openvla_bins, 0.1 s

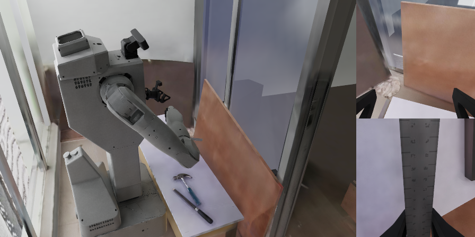R -34 121 2111, 4 73 68, 18 -68 71, 27. L -92 -166 2316, 76 -1 65, 57 46 -68, 89. Camera 1402, 0 -83 -56

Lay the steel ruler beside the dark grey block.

113 127 141 127 120 122 0 128 128 128 128 128 128 252
